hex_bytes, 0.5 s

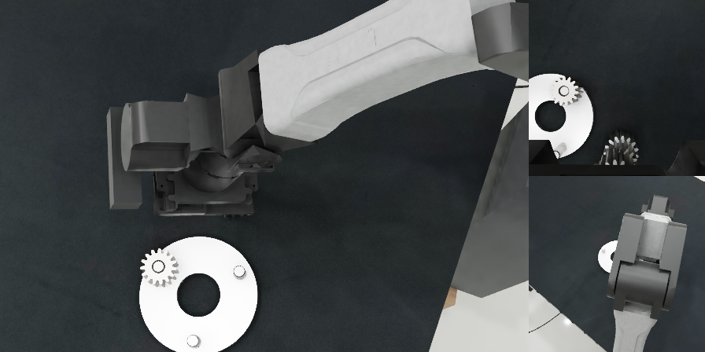R -41 829 204, -31 95 -2, -8 0 100, 38. Camera 916, 0 97 25, 100 0 0

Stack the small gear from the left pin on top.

7FA80B7FB800800800A5F
